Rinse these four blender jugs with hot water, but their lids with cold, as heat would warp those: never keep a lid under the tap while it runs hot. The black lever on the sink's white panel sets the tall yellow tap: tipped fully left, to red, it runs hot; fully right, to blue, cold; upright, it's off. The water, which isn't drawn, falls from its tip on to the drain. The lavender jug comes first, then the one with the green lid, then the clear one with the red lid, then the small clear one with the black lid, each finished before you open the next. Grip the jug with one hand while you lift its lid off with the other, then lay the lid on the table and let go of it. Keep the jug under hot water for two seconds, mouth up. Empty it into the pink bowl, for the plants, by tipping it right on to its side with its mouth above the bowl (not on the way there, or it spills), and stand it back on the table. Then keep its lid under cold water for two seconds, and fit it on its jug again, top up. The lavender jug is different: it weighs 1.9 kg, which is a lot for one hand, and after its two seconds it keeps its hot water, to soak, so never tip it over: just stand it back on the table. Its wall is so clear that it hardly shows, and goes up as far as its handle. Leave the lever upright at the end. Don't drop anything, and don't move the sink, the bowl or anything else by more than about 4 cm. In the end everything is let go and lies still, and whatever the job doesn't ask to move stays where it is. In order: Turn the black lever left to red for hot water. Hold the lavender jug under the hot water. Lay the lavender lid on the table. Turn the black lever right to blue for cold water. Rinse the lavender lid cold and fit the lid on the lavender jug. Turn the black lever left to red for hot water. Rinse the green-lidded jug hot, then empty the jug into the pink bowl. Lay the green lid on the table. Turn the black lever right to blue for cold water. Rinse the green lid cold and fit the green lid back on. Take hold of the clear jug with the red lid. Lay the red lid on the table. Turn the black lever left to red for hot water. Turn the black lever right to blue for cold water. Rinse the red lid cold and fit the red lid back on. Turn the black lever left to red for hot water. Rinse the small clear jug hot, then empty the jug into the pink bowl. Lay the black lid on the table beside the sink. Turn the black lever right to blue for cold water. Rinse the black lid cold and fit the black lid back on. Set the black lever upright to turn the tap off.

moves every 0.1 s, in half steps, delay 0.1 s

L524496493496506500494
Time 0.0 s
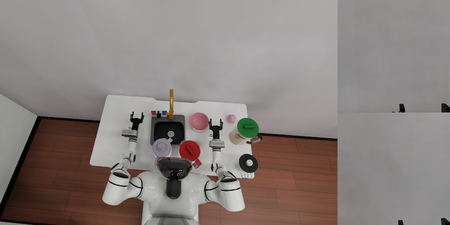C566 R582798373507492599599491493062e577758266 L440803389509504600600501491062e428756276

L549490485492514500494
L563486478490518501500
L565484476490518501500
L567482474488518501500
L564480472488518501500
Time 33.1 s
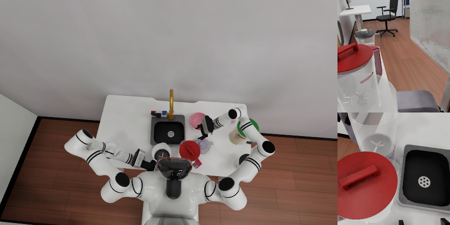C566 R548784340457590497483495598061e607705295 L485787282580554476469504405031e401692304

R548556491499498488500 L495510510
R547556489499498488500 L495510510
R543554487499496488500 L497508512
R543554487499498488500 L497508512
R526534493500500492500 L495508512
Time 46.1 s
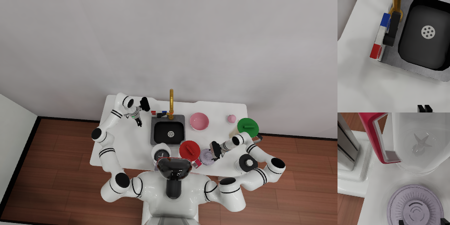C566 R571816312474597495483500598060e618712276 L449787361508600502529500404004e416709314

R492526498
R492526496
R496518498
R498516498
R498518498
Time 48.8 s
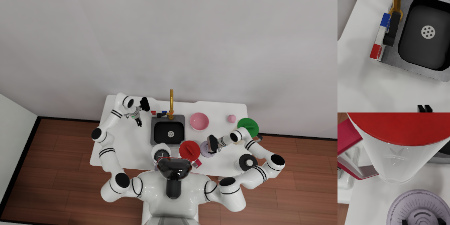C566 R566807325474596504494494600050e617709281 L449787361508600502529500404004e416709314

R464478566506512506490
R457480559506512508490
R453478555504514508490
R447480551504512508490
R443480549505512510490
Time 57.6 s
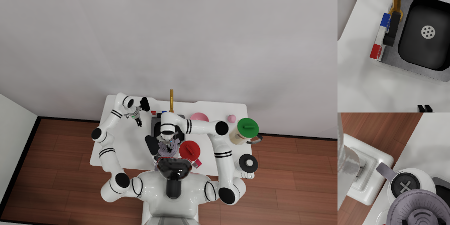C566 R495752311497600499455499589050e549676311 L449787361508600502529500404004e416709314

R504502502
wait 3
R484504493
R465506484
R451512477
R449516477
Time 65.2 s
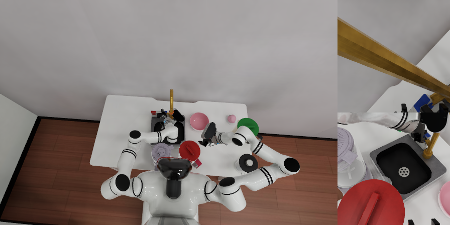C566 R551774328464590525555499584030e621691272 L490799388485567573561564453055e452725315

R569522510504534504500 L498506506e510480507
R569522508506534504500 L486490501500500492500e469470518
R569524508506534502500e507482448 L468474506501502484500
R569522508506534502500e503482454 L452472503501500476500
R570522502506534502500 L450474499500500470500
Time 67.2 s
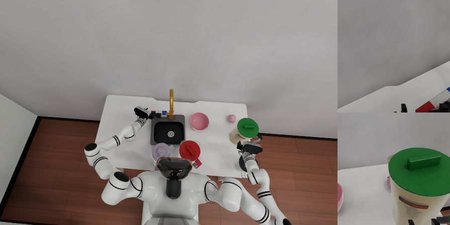C566 R622788326522568570596499470030e609719217 L465797389528563572587516453056e402725297

R567500486514538501500 L494504500e501522484
R542500492508524500500 L494504500
R536500494508520500500 L494504500
R538498496510522501500 L494502500
R540500496510522501500e446558505 L494502500
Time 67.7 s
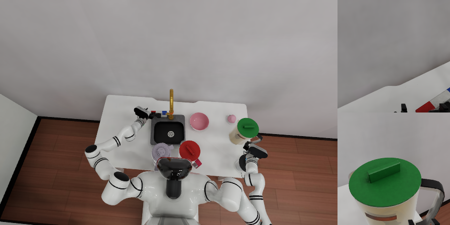C566 R634787324539562569586503449030e598732214 L465797389528563573587515453056e403727295

R526500496506514500500e452550507 L494502500e501516488
R520500499506514502500 L494502500e501518486
R522500499506512502500 L494504498
R520500499506512502500 L496502498
R520500499504510500500e465534516 L496502500
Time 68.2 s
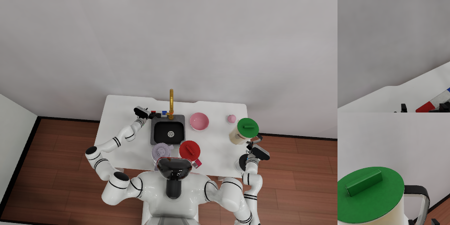C566 R639787324546558567580506440030e589741215 L465797389528563573587515453056e403729294

R516500499504510500500e461536518 L496502500
R516500497506512502500 L496502500
R516500499504510502500 L496502500e503514490
R510500499 L496502500e503514490
R504502500e488510507 L496504498
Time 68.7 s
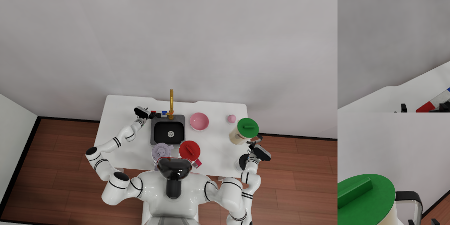C566 R642787324551556566575508435030e583747218 L465797389528563573587515453056e403730293

Re488510505 L496502498
L496502500
L496502500
L496502498
L496502498
L496502500
L496502500
R511514509500498500500 L496502500
R519528519498496498500 L496502498
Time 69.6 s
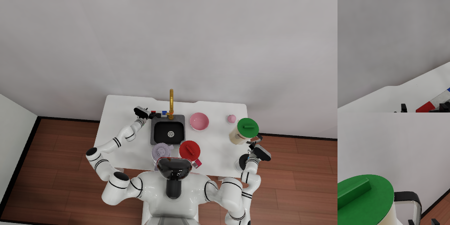C566 R643788324550556566575509435030e583748220 L465797389528563573587515454056e403731293

R515520515 L496502498
R511514517e493516522 L496502500
R513514521e492520527 L496502500
R513516519 L496502500
R509510514 L496502500
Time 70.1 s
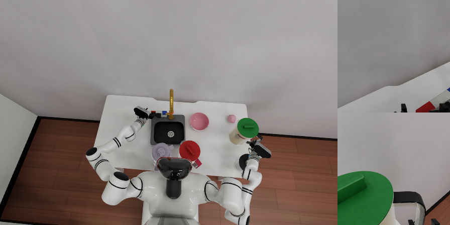C566 R647793329550556566576507436030e584750224 L465797389528563573587515454056e403731293

R507508512 L496502500
R509506512 L496502500
R509506510 L496502498
R509506510e493510516 L496502500
R509506510e491512517 L496502500
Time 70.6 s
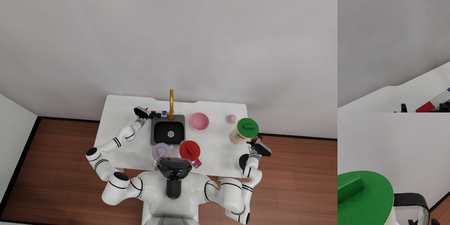C566 R649796332550556566576507436030e585752228 L465797389528563573587515454056e403731293

R507506510 L496502500
R506502506502500500470 L496502500
R502500504502500500470 L496502500
R502500500500500500481 L496502500
R502500500500500500489 L496502500
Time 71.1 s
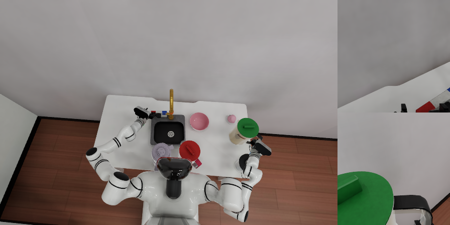C566 R650796333550556566576508436011e584753229 L465797389528563573587515454056e403730293

R500500500500500500489 L496502500
R500500500500500500489 L496502500
L496502498
L496502500
L496502500
L496502500
L496502500
L496502500
L496502500
L496502500
R500478500 L499484486
R500456498 L502464474500500500500
R496436506502498498490 L508448463
R491430513502494498490 L518438461
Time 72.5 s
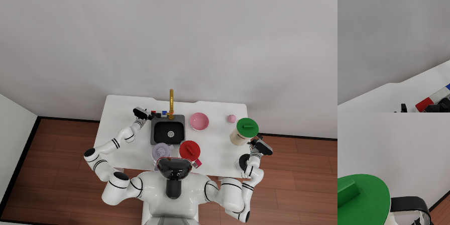C566 R649791331550558565576507435011e586752229 L463792384526564572588515455056e401728292

R470436530504488498490 L536444462498506498484
R456444541506484498490e513498509 L550450463494508498484
R444456543506482500490 L564452466492510500490
R442458543504482500490 L564454466492510500500e522490535
R442462543504480498490 L568456466492510500500e528494534
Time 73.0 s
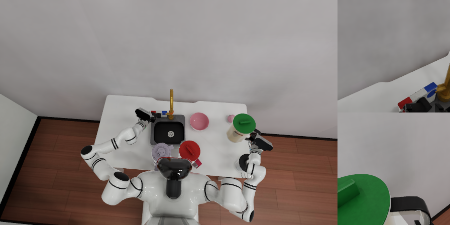C566 R639781338542557570583507445011e591750230 L472782375527569567587513452041e401723296

R438464544504480500490 L568458464492508498500
R438468542504480500490 L570458464492510498500
R436468542504480500490 L570458464492510498500
R434470540504480500490 L570458464492510500500
R436468540504478500490 L570460462494512500500
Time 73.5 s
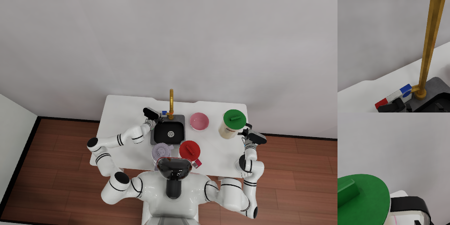C566 R625776347529557577591508459011e595749234 L485775366528576559586508449041e410719306

R434470540504478500490 L568460462494512500500
R434470538504480498490 L566460460492510500500
R432472536504480500490 L568458460494510500500
R432472536504480500490 L568460460494512500500
R432476534502480500490 L566460460494512500500
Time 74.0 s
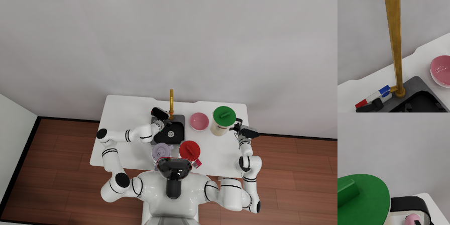C566 R609771355516557581597507475011e599747240 L498767357529580552583506445041e422713315

R430476534504478500490 L564458460494510500500
R430480532504480500490 L564456460494510500500
R430482532504480500490 L564454460494510500500
R426484530504480502490 L562452466494508500500
R428486528502480502490 L562450468494508500500
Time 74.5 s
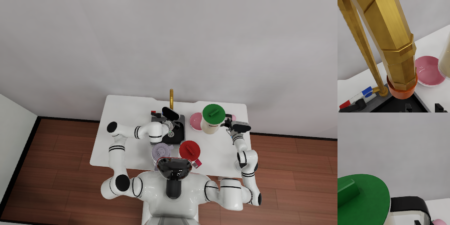C566 R591769363501557582600507494011e601747248 L512756349528584546582503443041e438703321

R427488526502482502490 L561446474496508500500
R427486524504482500490 L559444477496510498500
R427488524504482500490e504496532 L551440489496508498500
R427490522502482502490e506494534 L546440499496506498500
R455488517502488502490 L532460500
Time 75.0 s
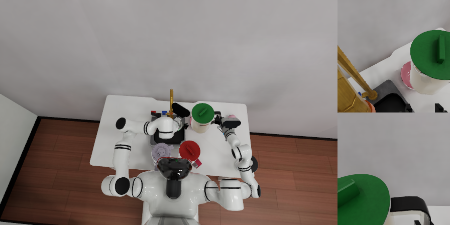C566 R575768367489557581599507508011e602747256 L522743348529586543582502442041e449694322

R461488514504490502490 L524466503498506498500
R461490514504490500490 L520466507498506498500
R451488513504488502490 L523460511498504496500
R465488510504492502490 L520474503498506498500
R473490510502494502490 L518478501500506498500
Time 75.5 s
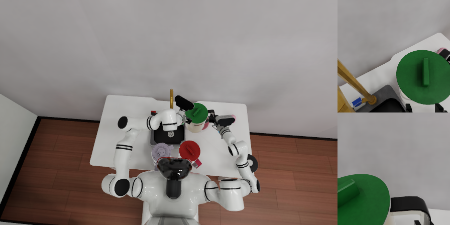C566 R568768369484557580599507515011e602746260 L523737351528586542582501443041e452689321

R475490509502494502490 L516480501500506498500
R474490507502494502490 L516480501500506496500
R478490507502496502490 L516482499498508496500
R478490507504496502490 L516484499498508498500
R478492507504494502490 L516482499500506498500
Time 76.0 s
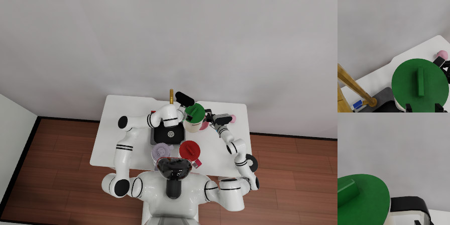C566 R563767370481557580598507518011e601746263 L524733354529586541583500444041e453686321

R476490507502494502490 L518482497500506496500
R482488507 L516488495500508496500
R488488505 L514494493500508498500
R494492502 L514496491500508498500
R494492504 L514496491500508498500
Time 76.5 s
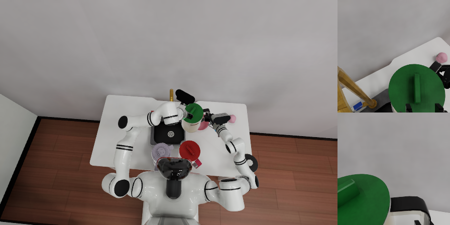C566 R561767371479557579598507521011e601746264 L524731355529586541583499444041e454685320

R494492504 L514496491500508498500
R492490504 L514496491500506498500
R494492502 L510498493
R496494502 L508498496
L504498498
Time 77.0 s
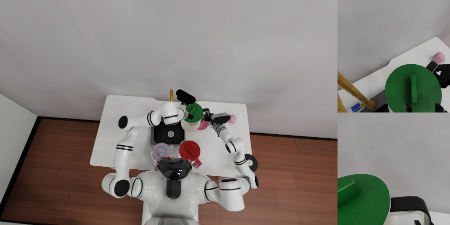C566 R561766371479556580598507521011e601746264 L526731354531586540581498442041e454686321

hold
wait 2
L509514514502502498500
L518528527502504496500
L518540537502504496500
L518540537
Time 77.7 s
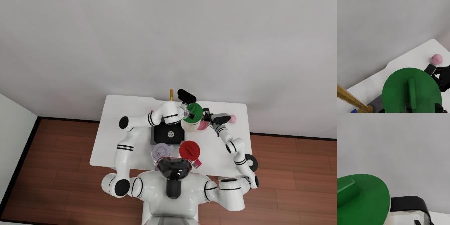C566 R560766371479556580597508521011e601746264 L529735358534585541579497439041e454689321

L511530523502500498500
L509526516
L509526514
L507526514
L503518510
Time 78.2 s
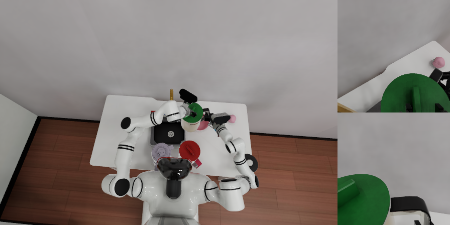C566 R560766371479556580597508521011e601746264 L533741362536584541579497439041e455693321

L502516508
L504516508
L502516508
L502514508
L502514508
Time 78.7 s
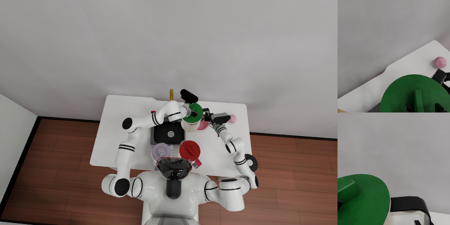C566 R560766371479556580597508521011e601746264 L534745364535584541579497439041e456695321

L502514508
L500510504500500500460
L498504502500500500460
L498502502500500502472
L498500502500500502489
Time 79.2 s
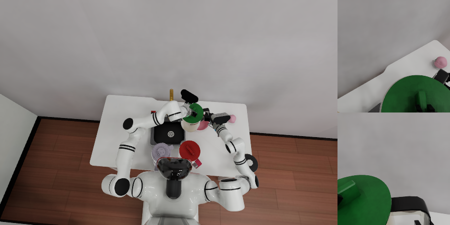C566 R560766371478556580597508521011e601746264 L534746365535584541579497439012e456696321

L498500500500500500489
L498502500500500500489
hold
hold
hold
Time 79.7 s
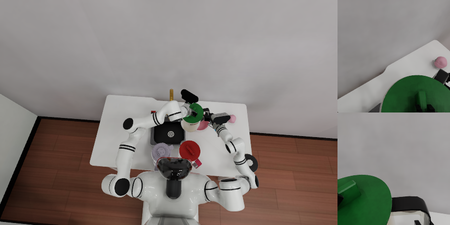C566 R560766371478556580597508521011e601746264 L534746365536584541579497438012e456695321

hold
L498470498
L498440496
L504438498502502496490
L504438498504502494490
L498432496504502496490
L502422494506504494490
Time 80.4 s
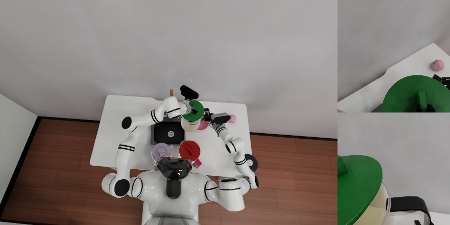C566 R560766371478556580597508521011e601746264 L533733364537583542578497438012e456688320

L500424492506502492490
L496424492506502492490
L495424490506504492490
L491424490508504492490
L487424491507504490490
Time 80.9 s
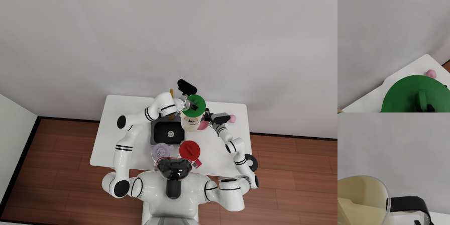C566 R560766371478556580597508521011e601746264 L531715362543579544576495436012e453680319

L485426491507504490490
L476432493506502492490
L466438494506502494490
L458442494504500494490
L452446497504500494490
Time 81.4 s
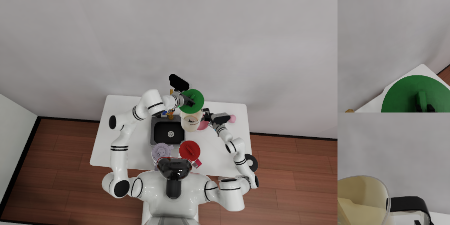C566 R560766371478556580597508521011e601746264 L524699360548574547575493434012e445675318

L440464501502498494490
L430482504
L428492504500498496490
L430496504500496496490
L428502506498496498490e437506488
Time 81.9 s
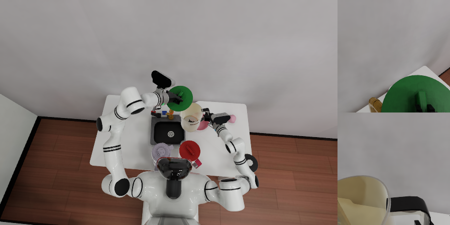C566 R560766371478556580597508521011e601746264 L507694361550572548576490436012e432675317

L430504506e439506486
L434510508498496498490
L436518508498494498490
L434524506498494500490
L434526506498496500490
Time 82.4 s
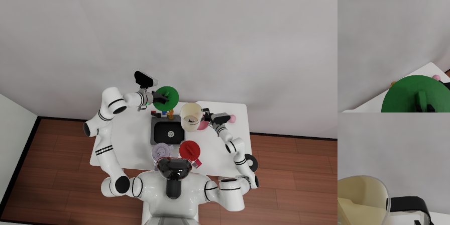C566 R560766371478556580597508521011e601746264 L489699363548574548578489439012e418680313

L440538507496496500490
L446548507494494502490
L454550507496496504490
L460552506496498504490
L462558506496496502490
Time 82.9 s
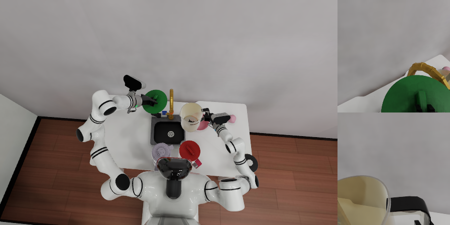C566 R560766371478556580597508521011e601746264 L477711364544577546580489441012e409687310

L464556506496496502490
L468558506496498502490
L470560508496498502490e473532480
L470562506496496502490e473530480
L472564504496496502490
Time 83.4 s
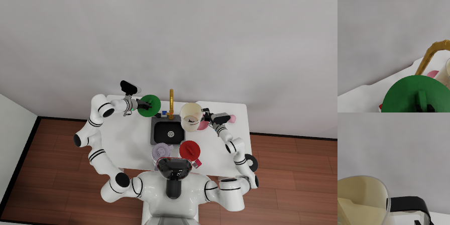C566 R560766371478556580597508521011e601746264 L468726365540580544582489444012e403696306

L474566504496498502490
L476566503496498502490
L478564503498496502490
L478566503498496502490
L478566501498498502490
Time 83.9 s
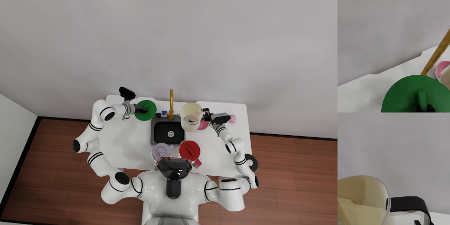C566 R560766371478556580597508521011e601746264 L461743366537583543584490447012e399705302

L480566499498498502490
L480566499498496502490
L480566499498496502490e489526477
L480566499498496502490e489526475
L480568499
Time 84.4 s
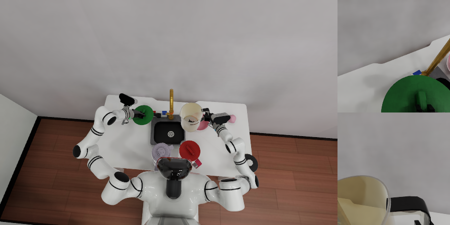C566 R560766371478556580597508521011e601746264 L455762366533585542586492450012e396715295

L480566499498496502490
L480566497
L482566497500496502490
L480566495
L482564495500496502490
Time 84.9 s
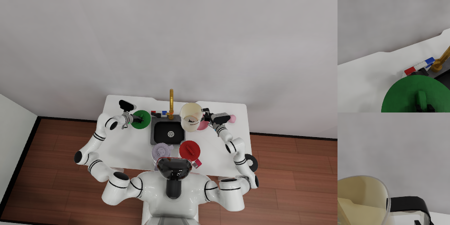C566 R560766371478556580597508521011e601746264 L450778365530586542587493452012e395723289

L480566495500494502490
L482566493
L482566493500494502490
L480568493502492502490
L484566493e502522472
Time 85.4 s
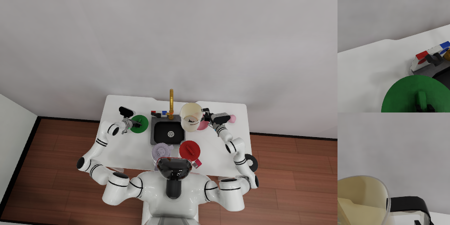C566 R560766371478556580597508521011e601746264 L444797363525586543590496456012e396731281

L482566493502496502490e502520474
L482566493502494504490
L483566491
L485568491502496502490
L484568493502494502490
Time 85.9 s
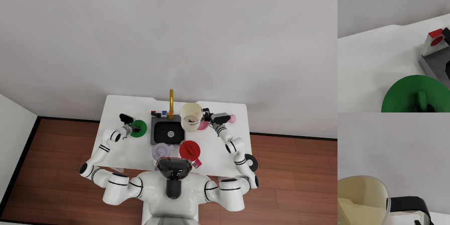C566 R560766371478556580597508521011e601746264 L439812361521587545591499459012e399737275

L487568491502496502490
R480504497500496500490 L492562496
R460508496500490500490 L500562500
R440510495500486500490 L504546504
R436510498500486502490 L502532504
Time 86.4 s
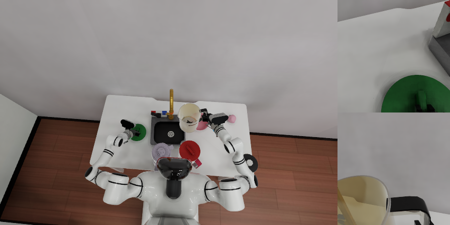C566 R554767371475556579596507526011e599747265 L437829359519587546592500460012e403743272

R434514498500486502490 L502512506
R436516498500486500490 L504502504
R436516496500486500490 L502500502500500500529
R438514496500486500490 L502500500500500500529
R460510496500492500490 L502500500500498500523
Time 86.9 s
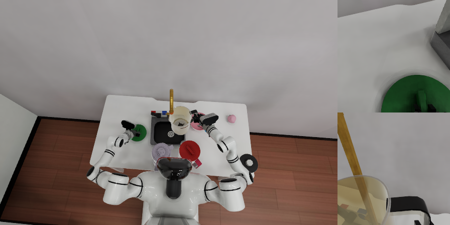C566 R539771370465556575593507537011e595749268 L437830360519586546592501460034e404744272

R468508496500494500490 L500488496500498498506
R466510496500494500490 L497480490
R460510496498492502490 L491478490
R472506498500494500490 L494484492
R478504497500494500490 L494484494
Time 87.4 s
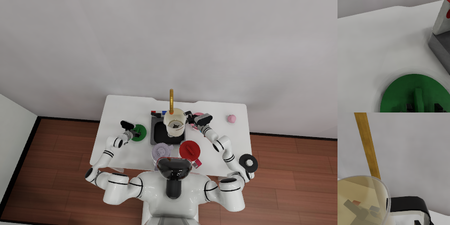C566 R532772370462556574591507541011e592750270 L437827358520586546592500461039e402743270

R478506497 L496486496
R480506497 L496486496
R482506497500496500490 L496488494
R482504497e502496506 L494488494
R480504497500496500490 L494488496
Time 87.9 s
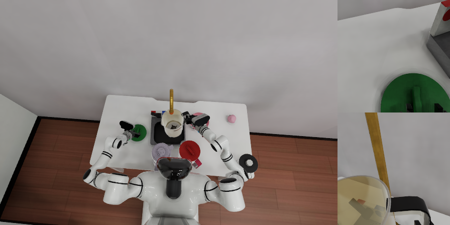C566 R527773369460556573590508544011e591751271 L436824356520586546592500461039e401742269

R486504497 L496490498
R494504498 L498494500
R496502498 L498496500
R496502498 L496498500
R496502498 L496498500
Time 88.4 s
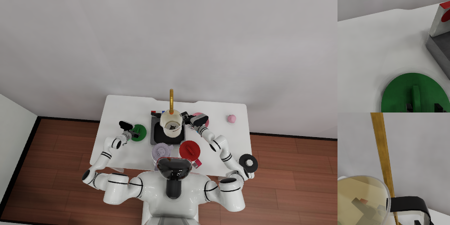C566 R526774369459556572589507545011e591750272 L436823356520586546592500461039e400741268

R496502498
hold
hold
hold
hold
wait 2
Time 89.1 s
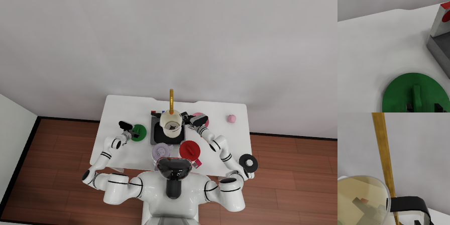C566 R526774369459556572589507545011e591750272 L436823356520586546592500461039e400741268

hold
hold
hold
hold
hold
